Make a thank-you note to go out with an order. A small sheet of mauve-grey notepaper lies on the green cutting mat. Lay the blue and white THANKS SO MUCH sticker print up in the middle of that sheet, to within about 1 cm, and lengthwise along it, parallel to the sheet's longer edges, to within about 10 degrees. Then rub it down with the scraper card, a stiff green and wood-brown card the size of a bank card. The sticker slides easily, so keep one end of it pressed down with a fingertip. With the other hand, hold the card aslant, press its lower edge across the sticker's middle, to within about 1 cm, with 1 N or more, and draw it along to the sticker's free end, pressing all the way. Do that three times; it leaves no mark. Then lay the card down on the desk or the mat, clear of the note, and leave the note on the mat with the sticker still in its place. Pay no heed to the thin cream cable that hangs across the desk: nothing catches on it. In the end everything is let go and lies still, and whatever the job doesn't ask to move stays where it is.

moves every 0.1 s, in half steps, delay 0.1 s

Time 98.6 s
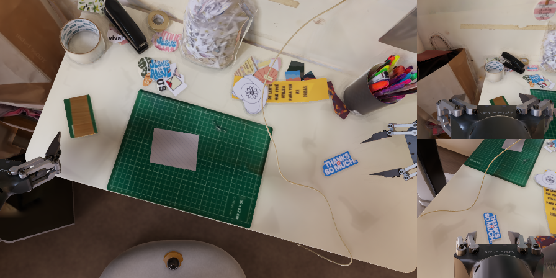C577 R599661275447584489478499598062e637578196 L443633284507556583599504489102e376593154

R507506505500490496500
R501510506502486498500
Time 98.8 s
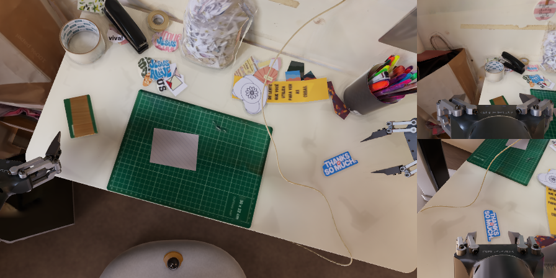C577 R600661276449585487474499597062e637577199 L443633284507556583599504489102e376593154

R497510504502484498500
R498510504500486496500
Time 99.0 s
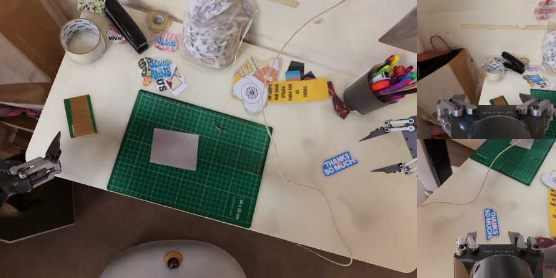C577 R600662277450585485469499595062e636576202 L443633284507556583599504489102e376593154

R501510506500486496500
R500508504500490498500
